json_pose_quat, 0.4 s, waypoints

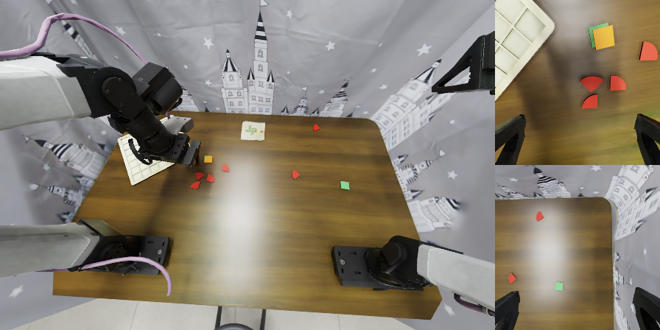R 277 -358 299, 46 0 -89, -2 -100 -1, 90. L 229 199 99, 5 -7 -100, -17 -98 6, 90. Camera 30 -3 480, 45 4 -89, 5 -100 -2
{"right": {"position": [0.277, -0.358, 0.299], "rotation": [0.004, -0.972, 0.010, -0.235], "gripper": 0.090}, "left": {"position": [0.229, 0.199, 0.099], "rotation": [0.032, 0.996, -0.083, 0.027], "gripper": 0.090}}

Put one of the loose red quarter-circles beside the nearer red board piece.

{"left": {"position": [0.189, 0.179, 0.049], "rotation": [-0.002, 0.998, -0.066, -0.007]}}
